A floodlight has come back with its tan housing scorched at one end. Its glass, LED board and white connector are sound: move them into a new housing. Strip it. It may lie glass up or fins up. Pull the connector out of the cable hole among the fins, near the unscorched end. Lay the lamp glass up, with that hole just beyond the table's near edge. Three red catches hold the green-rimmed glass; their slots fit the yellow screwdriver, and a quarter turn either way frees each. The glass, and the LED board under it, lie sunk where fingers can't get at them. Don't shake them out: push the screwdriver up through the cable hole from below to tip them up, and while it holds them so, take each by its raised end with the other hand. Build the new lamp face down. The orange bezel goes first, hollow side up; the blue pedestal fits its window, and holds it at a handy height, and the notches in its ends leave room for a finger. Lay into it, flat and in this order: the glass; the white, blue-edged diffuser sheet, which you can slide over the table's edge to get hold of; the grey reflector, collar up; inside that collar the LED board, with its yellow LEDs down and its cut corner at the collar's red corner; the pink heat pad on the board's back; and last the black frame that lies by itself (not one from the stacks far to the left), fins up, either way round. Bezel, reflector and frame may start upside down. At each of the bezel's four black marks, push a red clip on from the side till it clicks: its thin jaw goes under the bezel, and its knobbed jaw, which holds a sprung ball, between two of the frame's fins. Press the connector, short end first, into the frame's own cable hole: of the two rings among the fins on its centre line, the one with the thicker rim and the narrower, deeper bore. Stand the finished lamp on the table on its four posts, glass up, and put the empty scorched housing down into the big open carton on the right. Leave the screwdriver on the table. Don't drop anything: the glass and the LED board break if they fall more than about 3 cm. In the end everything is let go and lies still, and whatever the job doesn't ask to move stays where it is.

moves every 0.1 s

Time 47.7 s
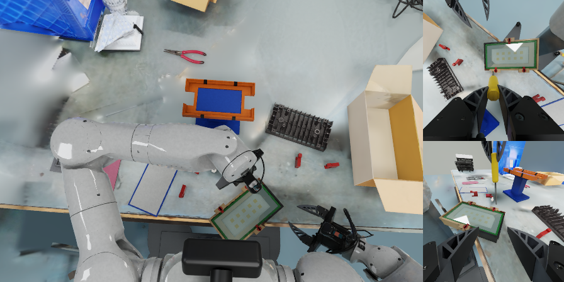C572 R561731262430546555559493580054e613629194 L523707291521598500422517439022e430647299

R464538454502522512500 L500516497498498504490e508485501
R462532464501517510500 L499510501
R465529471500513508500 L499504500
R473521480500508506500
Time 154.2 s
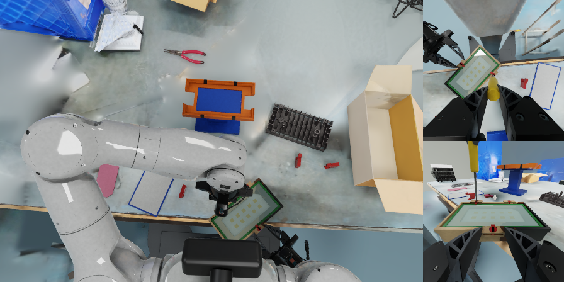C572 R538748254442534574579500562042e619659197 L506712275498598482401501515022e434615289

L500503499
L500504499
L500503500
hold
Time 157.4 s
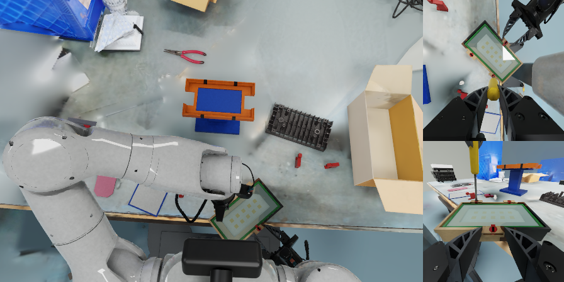C572 R538748254442534574579500562042e619659197 L507713274508599489490490401022e433608283

L500486501
L507484502500501498490e502485486
L514486506502503495490e506483486
L525490510504508492490
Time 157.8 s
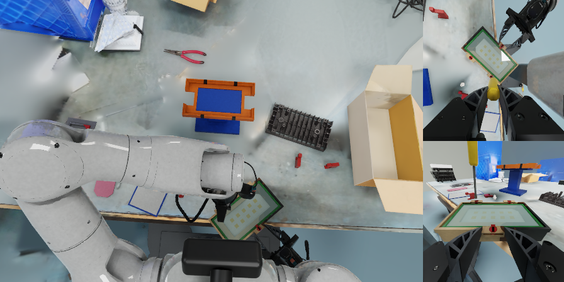C572 R538748254442534574579500561042e619659197 L510708274511599489485490402022e434604280

L536494509503512488490
L548494502502518484490
L553493498502523482490e515508512
L549492492501527484490e518509512
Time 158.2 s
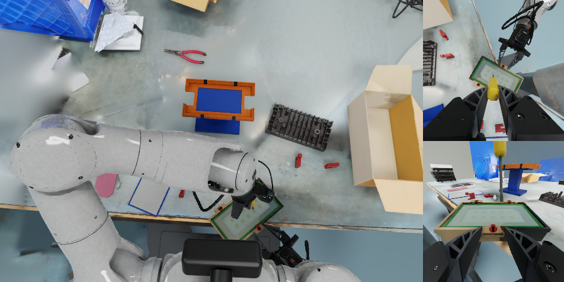C572 R538748254442534574579500561042e619659197 L528705273528595485457499410022e438607284

L541493489502529487490
L534494485501530488490
L526496483502531490490
L517498484503531493490
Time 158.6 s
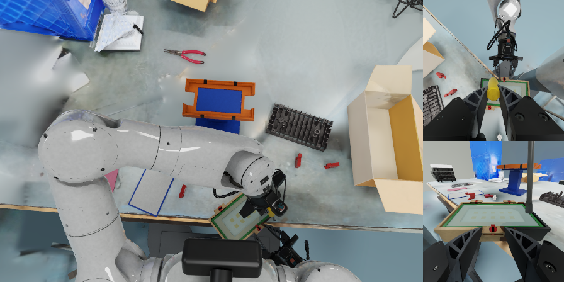C572 R538748254442534574579500562042e619659197 L540703266533590472423509437022e445611288

L510500484503532496490e517515512
L503503489504532498490e516517513
L500505490503532498490
L494507496504531501490
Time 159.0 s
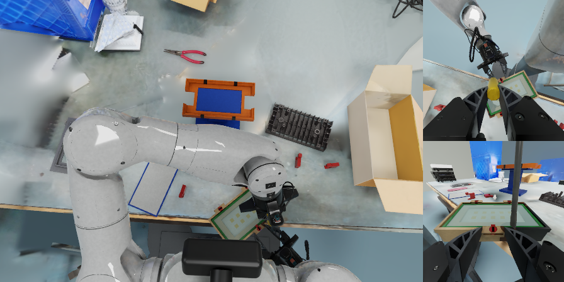C572 R538748254442534574579500562042e619659197 L539704262519591464403513480022e452615291

L491508500506529502490
L492508503506524502490
L493508504505519502490e511510506
L498510503503511501490e507513507
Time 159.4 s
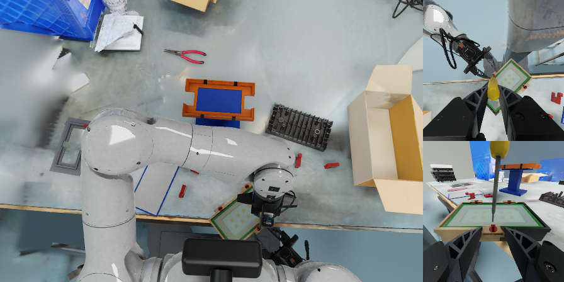C572 R538748254442534574579500562042e619659197 L535707263506594468401509511022e457616291

L502513498500506500490
L502508498
L502503500
L502500501
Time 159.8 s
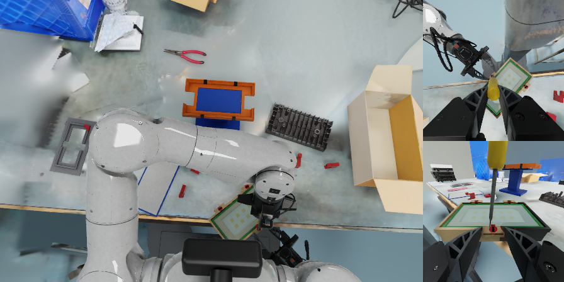C572 R538748254442534574579500562042e619659197 L535711262503594467402509516022e459619292

L502500501
L502500501
L502500501
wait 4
L501500501501500499490
L501501501502500499490
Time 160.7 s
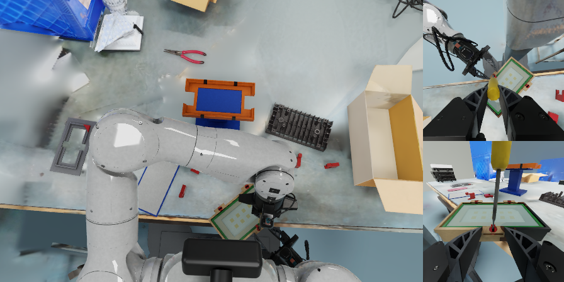C572 R538748254442534574579500562042e619659197 L535711263504595468402510516022e459619292

hold
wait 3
L500501501
L501502501
L500502500
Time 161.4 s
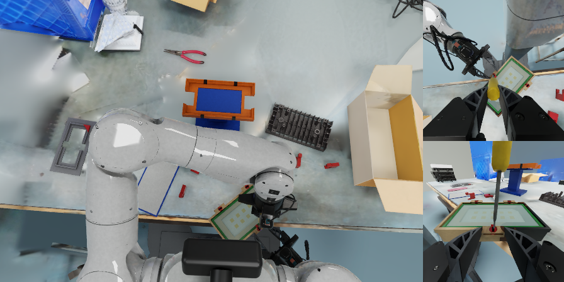C572 R538748254442534574579500562042e619659197 L535711263505595469402510516022e459619292

L500502500
L500502499
L500503499
L500503499
L500503499
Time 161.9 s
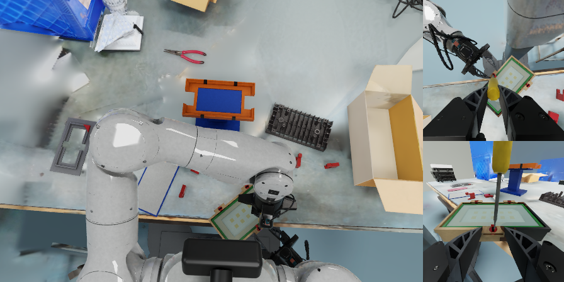C572 R538748254442534574579500562042e619659197 L535712263505595469402510516022e459619292

L500503498
L500503498
L500504498
L500505498
L500504499
L500504499
L500504498
L500504498
L500504499
L500504499
L500504498
L500504498
L500504498
L500504498
L500504498
L500504498
L500504498
L499501498
L499497499
L499498499
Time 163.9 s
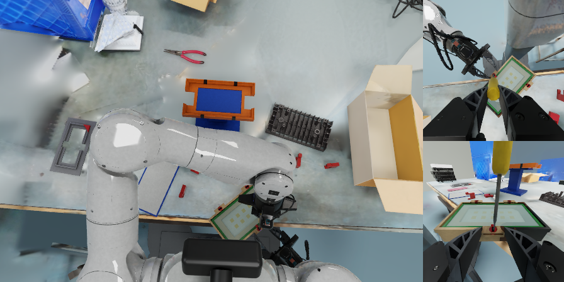C572 R538748254442535574579500562042e619659197 L536712263505595469402510516022e460619292

L499499499
hold
L500501499
hold
L500502499
L500503499
L500503500
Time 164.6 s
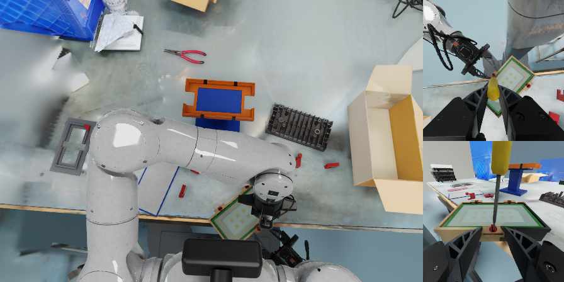C572 R538748254442534574579500562042e619659197 L535712262505595469402510516022e460619292

L500504500
L500505499
L500504499
hold
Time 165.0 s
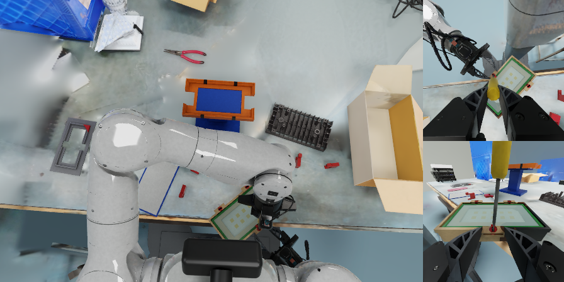C572 R538748254442534574579500562042e619659197 L535713262505595469402510516022e460620293

hold
hold
L500501500500496500490
L500500500500491501490
L500499500499485503490
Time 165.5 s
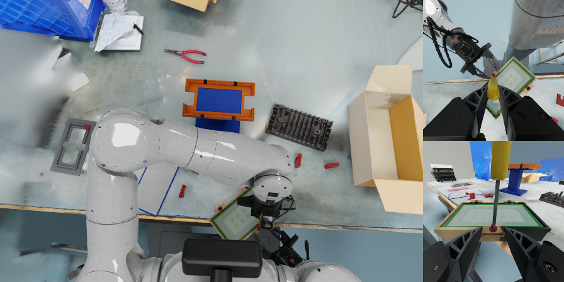C572 R538748254442534574579500562042e619659197 L535714262506595469401509507022e459620293

L500499500498480504490
L500499500498475505490
L500499499498472506490e490507504
L500499499498470506490e489511506
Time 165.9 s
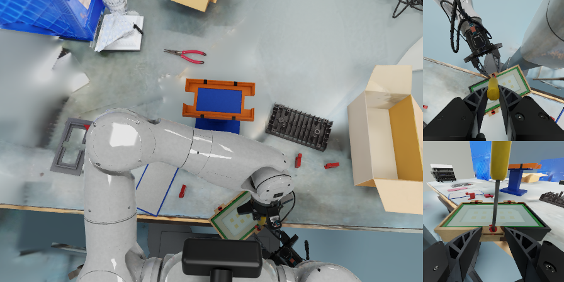C572 R538748254442534574579500562042e619659197 L535714262509595470405500469022e457620293

L500499498497469506490
L500499498497469506490
L500499498497470506490
L500499498497470506490
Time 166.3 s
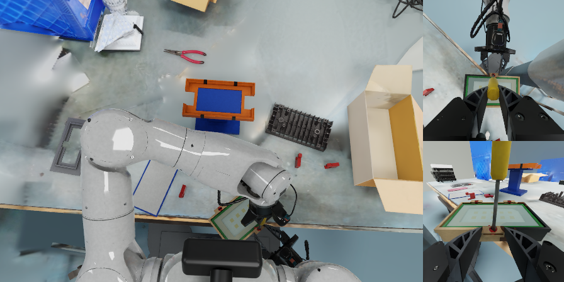C572 R538748254442534574579500562042e619659197 L535714262513595473429490430022e454624295

L500499498497469506490
L500499497497470506490
L501499497497471505490
L501499497497475504490e504478491
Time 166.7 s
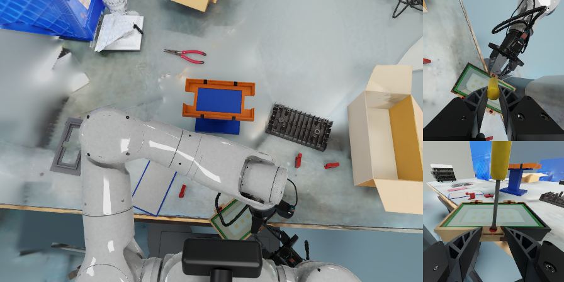C572 R538748254442534574579500562042e619659197 L536714262516596476462484409022e452628297

L499499498498478505490e508466485
L499499499499485504490
L499499498500491503490
L499500499500495501490e507481489
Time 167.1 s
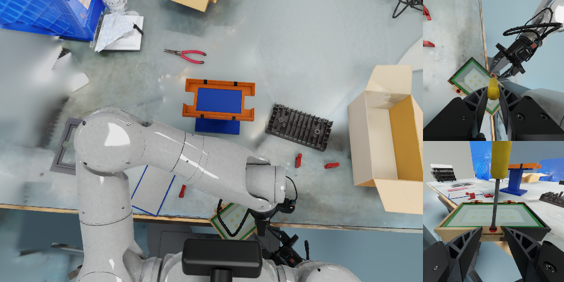C572 R538748254442534574579500562042e619659197 L536713262517596479487481403022e454618292

Le505486492
hold
hold
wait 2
R500500500500500500514 L499493500
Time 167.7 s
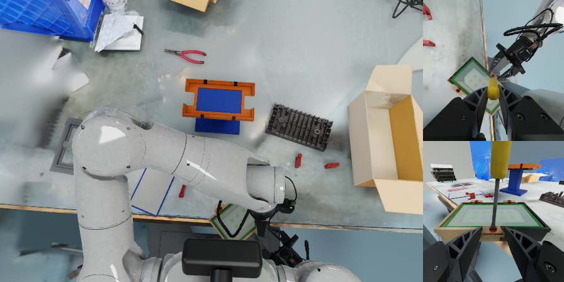C572 R538748254442534574579500562042e619659197 L536713262517596479487481403022e454614290

R500500500500500500514 L499486502
R500500500500500500513 L500482505500503499490e495485490
L502482509501506496490e494485490
R506498494 L502484517503512493490
